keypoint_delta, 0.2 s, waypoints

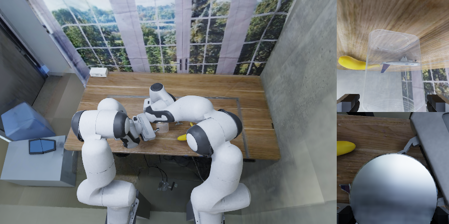R -75 1070 631, 0 100 -1, -100 0 -2, 77. L -110 1143 595, 88 26 40, -42 0 91, 76. Camera 1235, -1 86 52, 100 2 0

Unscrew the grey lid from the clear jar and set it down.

R504499490484499512515499504 L493499497499500505503501497
